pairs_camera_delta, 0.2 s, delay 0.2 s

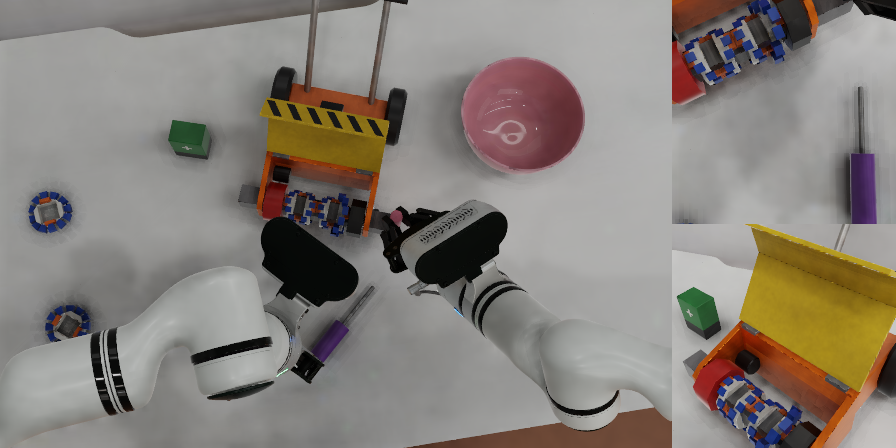R 72 -2 929, -40 -40 82, 83 -53 15, 13. L -50 137 888, 7 16 98, 79 60 -16, 36. Camera 975, 0 -25 -97

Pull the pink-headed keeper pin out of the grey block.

R: position x=+8 y=-7 z=-34 rotation rx=-1.0 ry=+2.4 rz=-1.6 grip=-13 | L: position x=-16 y=-1 z=+18 rotation rx=+2.2 ry=+0.0 rz=-3.1 grip=-1
